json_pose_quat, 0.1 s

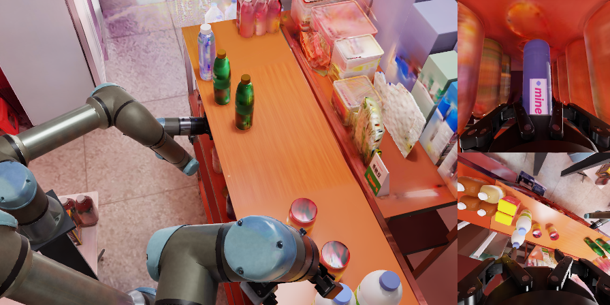R 381 -365 805, 49 2 -87, 0 100 2, 88. L 804 416 142, 89 -39 -22, 40 92 0, 60. Camera 79 -512 1539, 37 47 -80, 79 -62 0
{"right": {"position": [0.381, -0.365, 0.805], "rotation": [0.252, 0.000, 0.968, 0.008], "gripper": 0.088}, "left": {"position": [0.804, 0.416, 0.142], "rotation": [0.610, 0.162, 0.765, -0.127], "gripper": 0.060}}

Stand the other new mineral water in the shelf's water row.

{"left": {"position": [0.806, 0.415, 0.137], "rotation": [0.610, 0.162, 0.766, -0.127], "gripper": 0.020}}
